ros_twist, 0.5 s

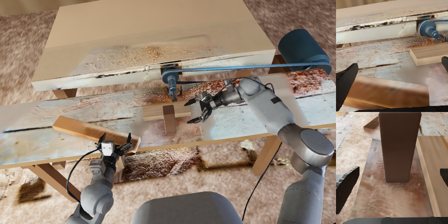R 624 -85 107, 1 90 -44, 100 -1 0, 100. L 541 210 149, 96 -14 -24, -15 -99 1, 100. Camera -2 5 937, 62 -1 -79, -11 -99 -7

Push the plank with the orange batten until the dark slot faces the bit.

finished: true
